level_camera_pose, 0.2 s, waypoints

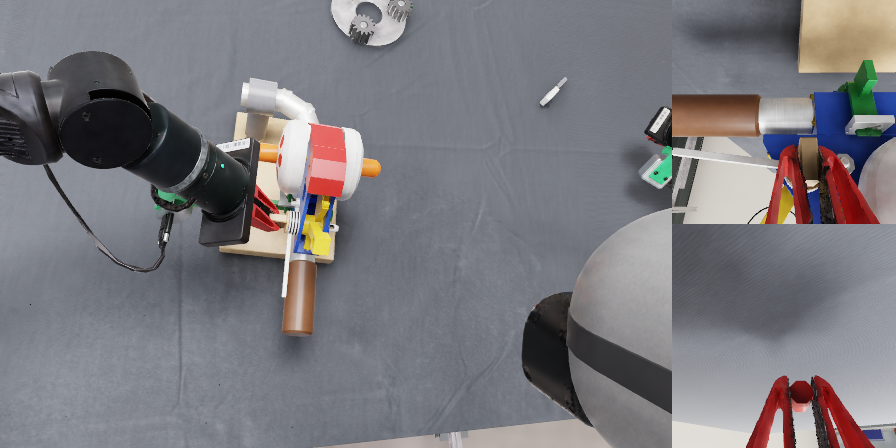R 753 648 452, 24 85 47, -89 0 46, 10. L 55 531 193, 63 78 -3, 5 0 100, 9. Camera 700, 22 92 33, 97 -24 0
R688662363524585547411500546010 L514633298563578497505500600009

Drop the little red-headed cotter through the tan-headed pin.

R688662363523585547411499546000 L515633298564577497506499600000
